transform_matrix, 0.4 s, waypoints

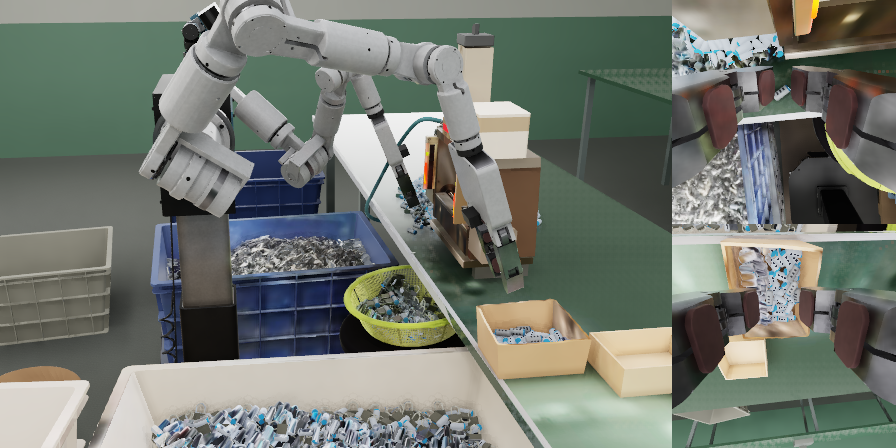R 597 -516 178, 35 8 -93, 0 100 9, 52. L 584 191 102, 41 6 -91, -9 -99 -11, 29. Camera 84 -1769 769, 13 93 -34, 99 -14 0
right matrix: -0.937 -0.005 0.349 0.597 0.026 0.996 0.084 -0.516 -0.348 0.088 -0.934 0.178; gripper: 0.052
left matrix: 0.909 -0.092 0.407 0.584 -0.127 -0.990 0.060 0.191 0.397 -0.107 -0.912 0.102; gripper: 0.029

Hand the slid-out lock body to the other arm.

right matrix: -0.939 -0.004 0.344 0.598 0.025 0.996 0.081 -0.517 -0.343 0.085 -0.935 0.178; gripper: 0.053
left matrix: 0.910 -0.095 0.403 0.584 -0.130 -0.989 0.063 0.191 0.393 -0.110 -0.913 0.102; gripper: 0.033
